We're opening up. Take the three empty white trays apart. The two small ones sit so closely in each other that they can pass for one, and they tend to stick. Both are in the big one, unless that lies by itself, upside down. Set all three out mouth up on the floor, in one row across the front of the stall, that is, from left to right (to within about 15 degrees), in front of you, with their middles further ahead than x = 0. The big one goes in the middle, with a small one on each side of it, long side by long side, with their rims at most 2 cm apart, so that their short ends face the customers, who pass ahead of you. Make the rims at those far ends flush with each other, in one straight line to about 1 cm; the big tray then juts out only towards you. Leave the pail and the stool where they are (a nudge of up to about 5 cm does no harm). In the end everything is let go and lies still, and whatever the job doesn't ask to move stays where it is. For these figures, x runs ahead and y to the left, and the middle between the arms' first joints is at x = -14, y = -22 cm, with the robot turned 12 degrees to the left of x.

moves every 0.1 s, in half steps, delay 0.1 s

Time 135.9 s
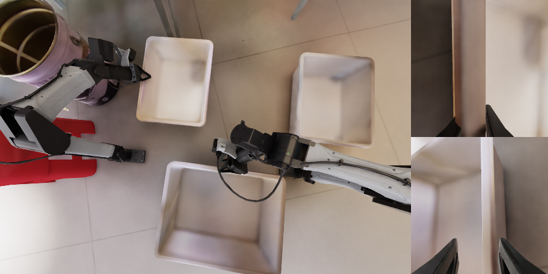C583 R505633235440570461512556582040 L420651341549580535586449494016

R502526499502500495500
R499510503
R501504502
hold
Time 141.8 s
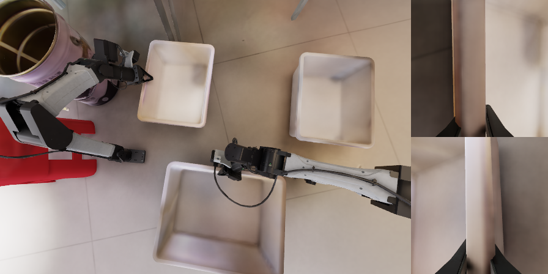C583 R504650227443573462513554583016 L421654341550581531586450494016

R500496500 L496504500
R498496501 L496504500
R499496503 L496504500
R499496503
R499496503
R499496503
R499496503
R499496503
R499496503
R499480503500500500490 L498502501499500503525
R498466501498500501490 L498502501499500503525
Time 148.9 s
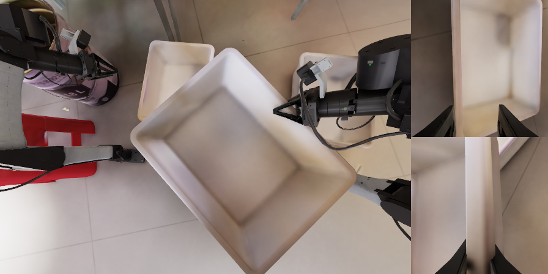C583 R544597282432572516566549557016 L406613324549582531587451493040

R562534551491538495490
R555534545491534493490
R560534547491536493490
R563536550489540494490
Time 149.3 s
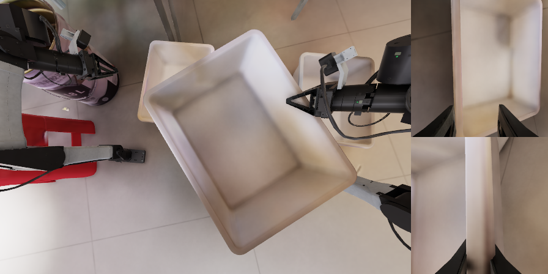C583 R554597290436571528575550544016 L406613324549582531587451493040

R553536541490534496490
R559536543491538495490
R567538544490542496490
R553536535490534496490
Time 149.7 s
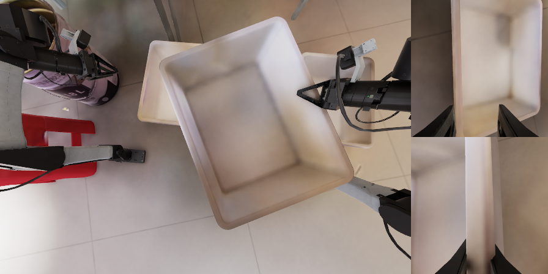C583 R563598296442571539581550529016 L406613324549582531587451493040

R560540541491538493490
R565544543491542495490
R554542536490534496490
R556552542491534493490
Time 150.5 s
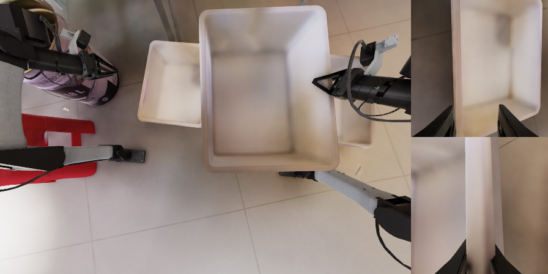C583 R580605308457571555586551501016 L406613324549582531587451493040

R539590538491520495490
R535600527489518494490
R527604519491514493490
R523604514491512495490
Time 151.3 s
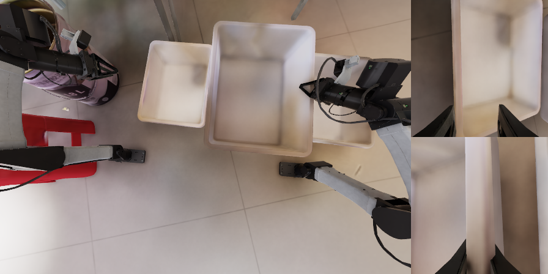C583 R586629315463572558586551491016 L406613324549582531587451493040

R513558499496506495490
R513550501496506495490
R513548499496506495490
R513546499494506496490
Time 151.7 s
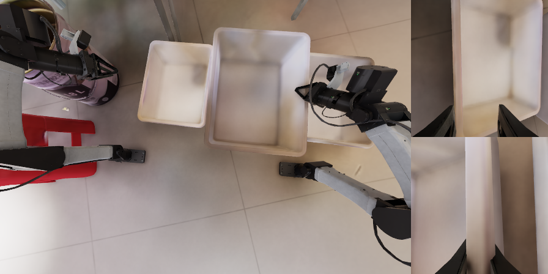C583 R586635315463572558585551491016 L406613324549582531587451493040

R513544499494506496490
R513544499494506496490
R513544499494506496490
R512546497493506494490
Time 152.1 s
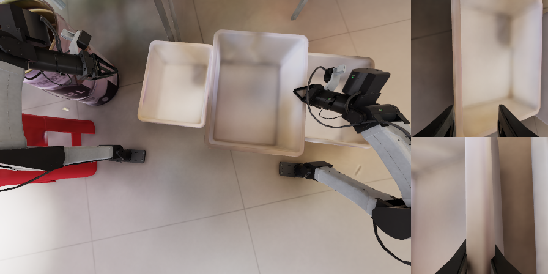C583 R586638315463572559585551491016 L406613324549582531587451493040

R512542497493506494490
R513536499493506494490
R513530499494506496490
R511530500494506496490
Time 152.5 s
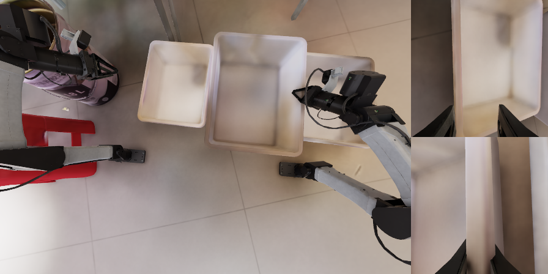C583 R586640315463572558585551491016 L406613324549582531587451493040

R511528500494506496490
R513530499493506494490
R511526500493504494490
R509520501496504495490
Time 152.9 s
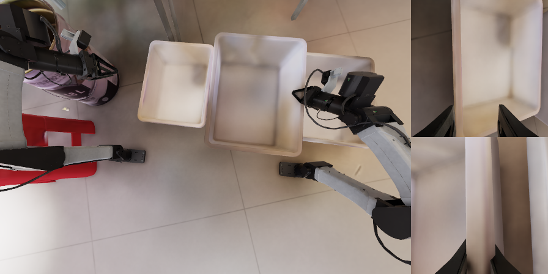C583 R587642315464573558586551489016 L406613324549582531587451493040

R505516502
R503510501
R501506502
hold
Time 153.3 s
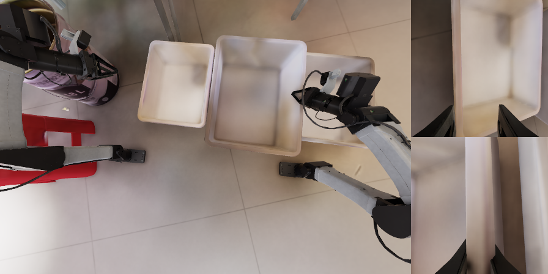C583 R588644315467574558586549487016 L406613324549582531587451493040

hold
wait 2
R498508501
R498518501499498503490
R499526498
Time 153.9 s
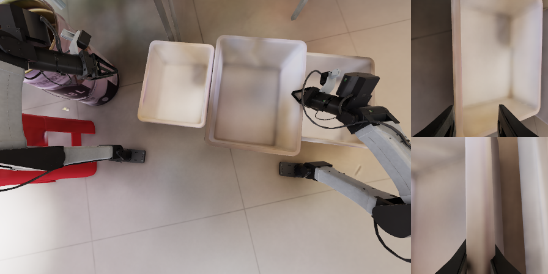C583 R588644315467574558586549488016 L406613324549582531587451493040

R498528494
R494524496497498503490
R492518497
R492518497498498505490
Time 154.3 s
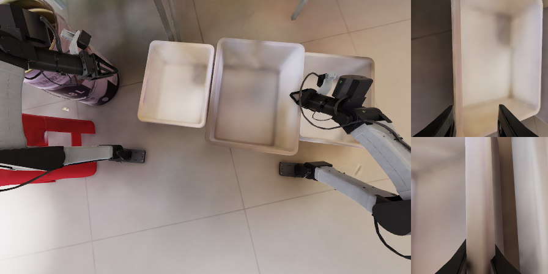C583 R588648315467574558586549487016 L406613324549582531587451493040

R494518496496498506490
R493516494495498504490
R493510494
R491510495
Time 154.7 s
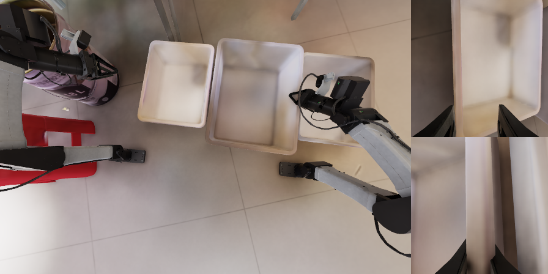C583 R588650316466574558586550486016 L406613324549582531587451493040

R493510494
R493510494
R491510495
R493510494
R493510494
R496508495
R498506494
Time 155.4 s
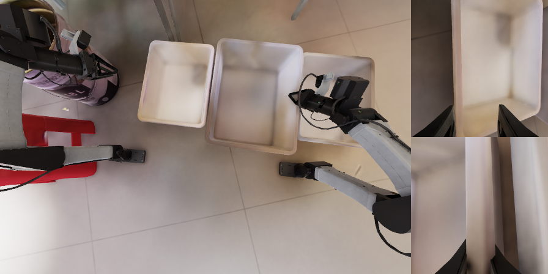C583 R588650316466574558585550486016 L406613324549582531587451493040

R498506494
R498506494
R498506494
R498506494
R498506496
R498504496
R498504496
R498504496
R498504496
R498504496
R497502493498498501490
R497500488498496501490
R497500488
R497500488
R498500490
R496500491
R496500491
R497500493
R498500494
R498500496
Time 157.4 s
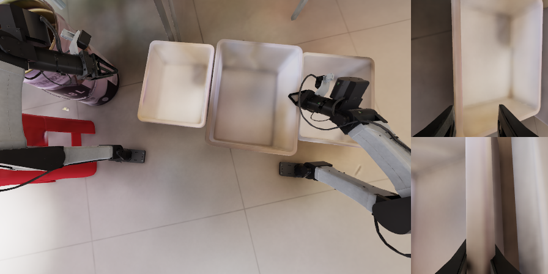C583 R588650315465574557585551487016 L406613324549582531587451493040

hold
hold
hold
hold
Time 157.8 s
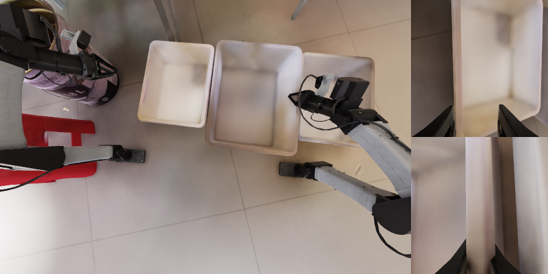C583 R588650315465574557585550487016 L406613324549582531587451493040

hold
R500498500500500500515
R500498500500500500515
R501498502502502499511
R518500512506506489500
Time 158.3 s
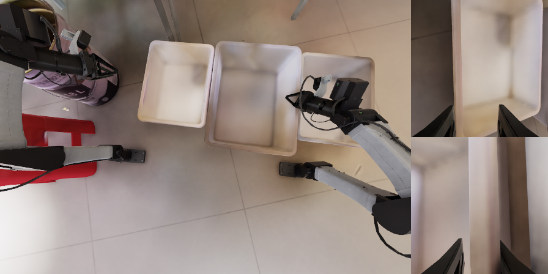C583 R585650313459574554583555488030 L406613324549582531587451493040

R518500512507506486500
R518500512507506486500
R518500512506506489500
R517502510504506490500
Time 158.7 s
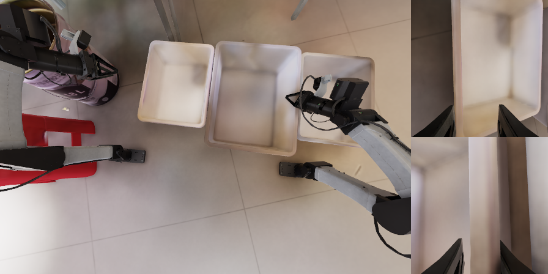C583 R585650313459573554583555488030 L406613324549582531587451493040

R528486506503504490500
R536470503503504490500
R539450501504502494500
R541428509509502496500
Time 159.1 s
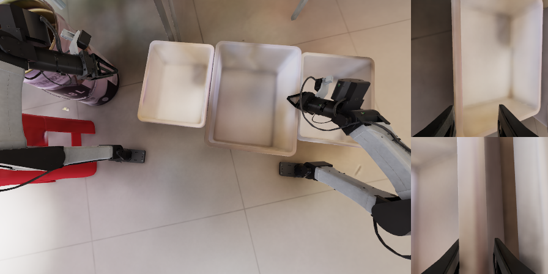C583 R588650312462576553584552486030 L406613324549582531587451493040

R538414504510500498500
R532408494508500499500
R524394479508498499500
R517382467511498500500
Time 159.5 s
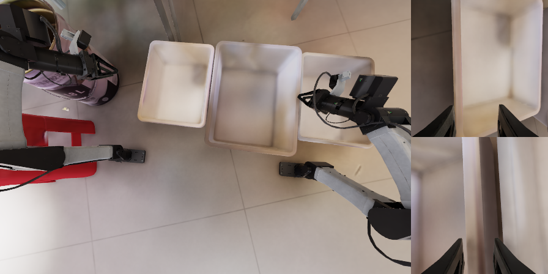C583 R594640309464577553585550484030 L406613324549582531587451493040

R512372461512498502500
R511370457512498502500
R510370455509498501500
R511374452509498501500
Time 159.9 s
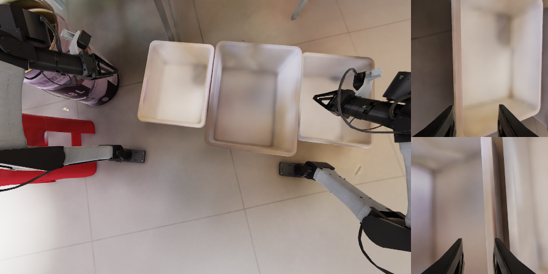C583 R596623300465577554585550484030 L406613324549582531587451493040

R507410474511496500500
R503448492511496500500
R501480502
R503488501
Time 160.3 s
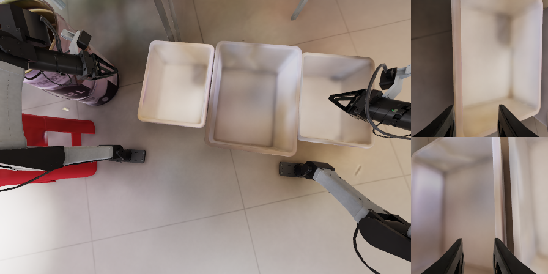C583 R597610295465574557586550487030 L406613324549582531587451493040

R503488501
R502488504
R500490504
R499496503
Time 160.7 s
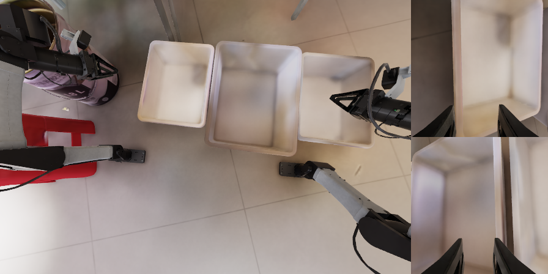C583 R597609295464574557585551488030 L406613324549582531587451493040

R501498502
hold
hold
hold
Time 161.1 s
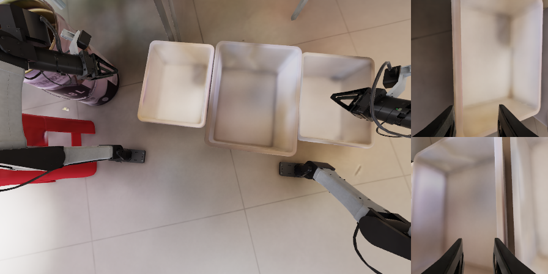C583 R597609296464574557585551488030 L406613324549582531587451493040

hold
hold
hold
hold
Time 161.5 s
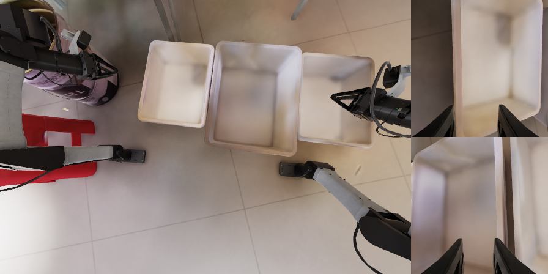C583 R597609296464574557585551488030 L406613324549582531587451493040

hold
hold
hold
hold
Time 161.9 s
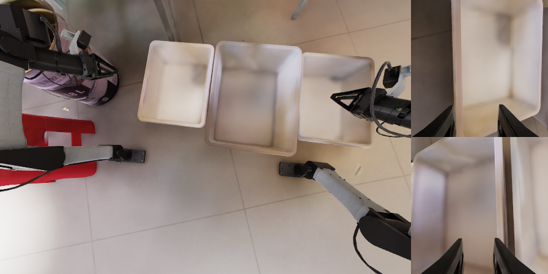C583 R597609296464574557585551488030 L406613324549582531587451493040

hold
hold
hold
hold
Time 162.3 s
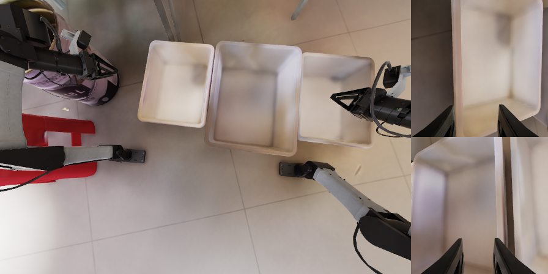C583 R597609296464574557585551488030 L406613324549582531587451493040

done
